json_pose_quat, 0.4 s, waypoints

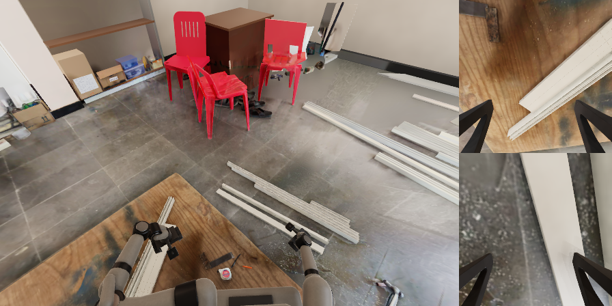R 474 -317 8, 24 7 -97, 63 -77 10, 88. L 362 391 284, 0 0 -100, -53 85 0, 89. Camera -48 72 1340, 70 1 -71, -1 -100 -3
{"right": {"position": [0.474, -0.317, 0.008], "rotation": [0.009, 0.931, 0.342, 0.127], "gripper": 0.088}, "left": {"position": [0.362, 0.391, 0.284], "rotation": [0.002, 0.278, -0.960, -0.002], "gripper": 0.089}}

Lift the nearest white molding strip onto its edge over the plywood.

{"right": {"position": [0.493, -0.312, 0.023], "rotation": [-0.020, 0.941, 0.304, 0.144], "gripper": 0.089}}
